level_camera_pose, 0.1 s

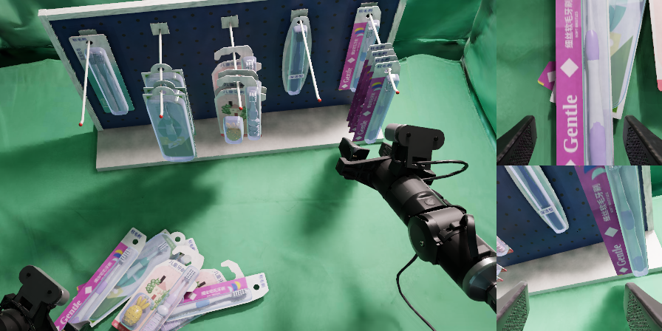R 174 699 422, -26 46 85, 93 37 9, 68. L -329 861 195, 30 86 41, 81 0 -58, 65. Camera 908, -2 87 49, 100 2 0
R544675355474546585593537509068 L418715299530586541581500442065

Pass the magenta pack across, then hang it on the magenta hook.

R536678349468563571587550495069 L418716298529586541582499443064
